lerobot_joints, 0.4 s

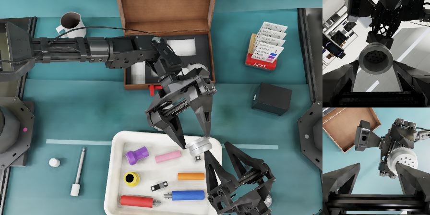R joints 46 12 28 -75 95 -14, -75 -116 216, 85 50 -12, -35 74 57, 57. L joints 17 29 -3 -91 82 -25, -49 -63 244, -91 -42 -5, 29 -71 64, 52. Camera -159 -11 792, 30 3 -95, 2 -100 -2
{"right_j1.pos": 45.6, "right_j2.pos": 11.5, "right_j3.pos": 27.9, "right_j4.pos": -74.5, "right_j5.pos": 95.2, "right_j6.pos": -14.2, "right_grip.pos": 83, "left_j1.pos": 17.3, "left_j2.pos": 28.8, "left_j3.pos": -2.6, "left_j4.pos": -90.9, "left_j5.pos": 81.5, "left_j6.pos": -25.0, "left_grip.pos": 76}

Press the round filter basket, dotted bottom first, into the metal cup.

{"right_j1.pos": 46.1, "right_j2.pos": 11.6, "right_j3.pos": 27.8, "right_j4.pos": -74.5, "right_j5.pos": 95.3, "right_j6.pos": -14.2, "right_grip.pos": 83, "left_j1.pos": 12.5, "left_j2.pos": 26.2, "left_j3.pos": -4.9, "left_j4.pos": -57.7, "left_j5.pos": 80.4, "left_j6.pos": -36.1, "left_grip.pos": 16}
